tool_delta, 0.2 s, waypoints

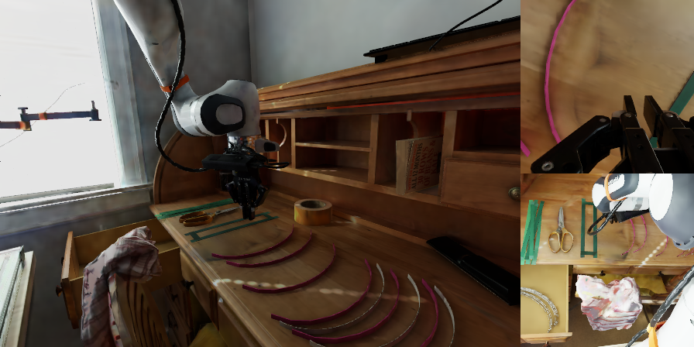R -42 251 661, 1 100 1, -83 0 55, 17. Camera 316, -1 20 98, 100 4 0

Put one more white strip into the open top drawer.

R528354503499501515499
